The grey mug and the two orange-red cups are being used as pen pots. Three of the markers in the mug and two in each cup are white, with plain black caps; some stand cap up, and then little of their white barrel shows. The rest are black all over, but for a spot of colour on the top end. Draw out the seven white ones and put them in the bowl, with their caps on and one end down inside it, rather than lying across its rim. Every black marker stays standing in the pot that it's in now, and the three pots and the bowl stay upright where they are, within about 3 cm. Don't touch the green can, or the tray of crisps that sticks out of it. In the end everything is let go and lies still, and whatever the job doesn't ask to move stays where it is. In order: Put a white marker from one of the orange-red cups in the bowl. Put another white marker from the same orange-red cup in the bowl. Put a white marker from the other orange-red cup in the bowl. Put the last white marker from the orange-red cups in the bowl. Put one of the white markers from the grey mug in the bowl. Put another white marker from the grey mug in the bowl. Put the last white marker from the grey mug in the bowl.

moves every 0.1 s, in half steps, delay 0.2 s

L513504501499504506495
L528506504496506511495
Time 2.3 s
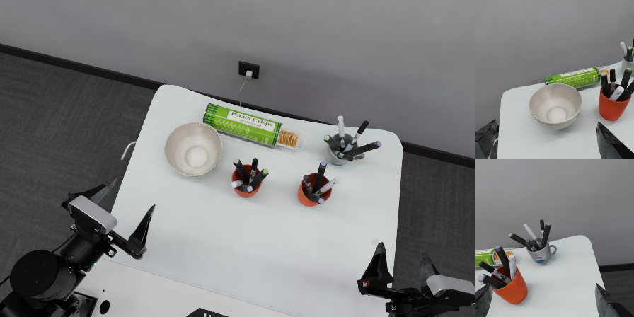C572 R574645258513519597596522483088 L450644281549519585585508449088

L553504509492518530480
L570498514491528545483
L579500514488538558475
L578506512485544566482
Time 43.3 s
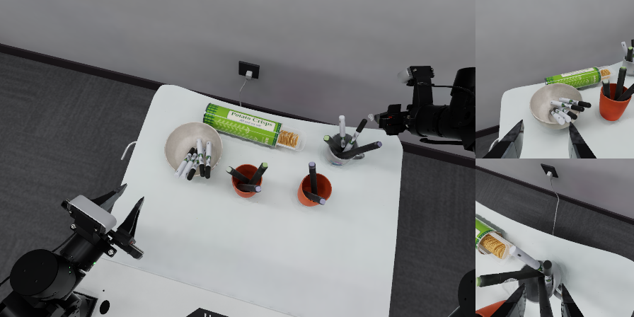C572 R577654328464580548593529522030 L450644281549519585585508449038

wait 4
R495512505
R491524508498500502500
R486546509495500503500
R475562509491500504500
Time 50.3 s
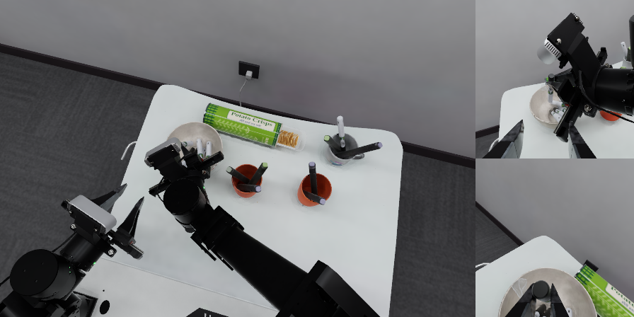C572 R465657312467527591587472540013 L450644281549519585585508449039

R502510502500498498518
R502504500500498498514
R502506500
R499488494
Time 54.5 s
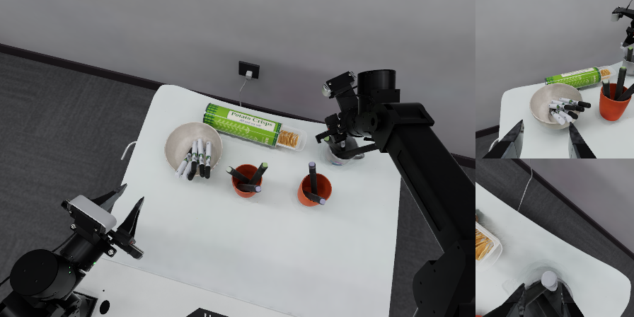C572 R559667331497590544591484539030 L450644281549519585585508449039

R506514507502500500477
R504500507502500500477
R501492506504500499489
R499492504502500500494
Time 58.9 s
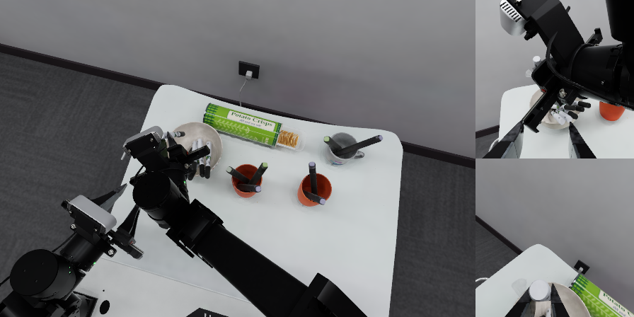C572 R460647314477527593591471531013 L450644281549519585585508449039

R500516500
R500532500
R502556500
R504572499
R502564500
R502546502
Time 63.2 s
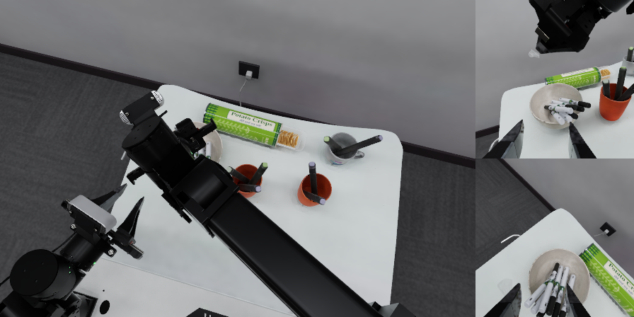C572 R464636309468567567583487553038 L450644281549519585585508449039

hold
hold
hold
hold
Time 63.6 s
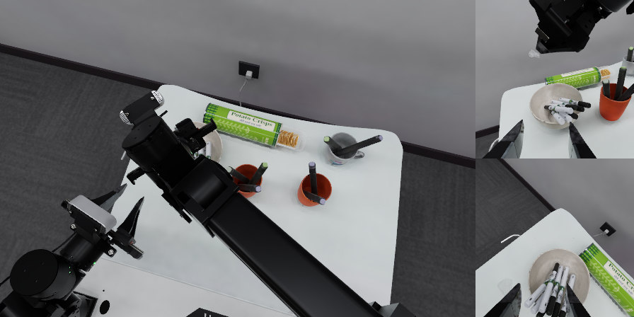C572 R464636309468567567584487553038 L450644281549519585585508449039

hold
hold
hold
hold
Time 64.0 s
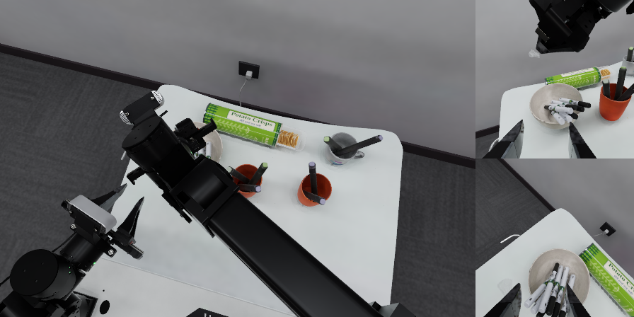C572 R464636309468567567584487553038 L450644281549519585585508449039

done
